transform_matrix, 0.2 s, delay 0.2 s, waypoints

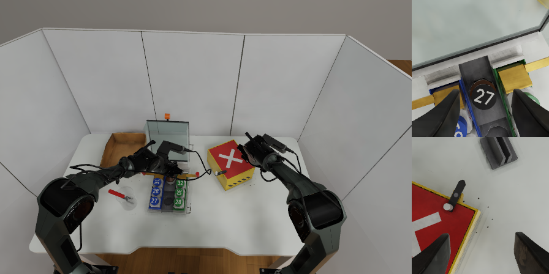R 395 -259 196, 37 -24 -90, -62 -78 -5, 59. L 390 100 146, 42 -16 -89, -35 -94 0, 48. Camera -103 -45 923, 65 -1 -76, 1 -100 2
right matrix: 0.690 -0.623 0.370 0.395 -0.578 -0.781 -0.238 -0.259 0.437 -0.049 -0.898 0.196; gripper: 0.059
left matrix: 0.837 -0.349 0.421 0.390 -0.312 -0.937 -0.156 0.100 0.449 -0.001 -0.894 0.146; gripper: 0.048

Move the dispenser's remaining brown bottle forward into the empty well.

right matrix: 0.696 -0.615 0.371 0.395 -0.573 -0.787 -0.230 -0.258 0.434 -0.053 -0.900 0.196; gripper: 0.060
left matrix: 0.836 -0.346 0.427 0.390 -0.309 -0.938 -0.156 0.100 0.454 -0.002 -0.891 0.125; gripper: 0.049
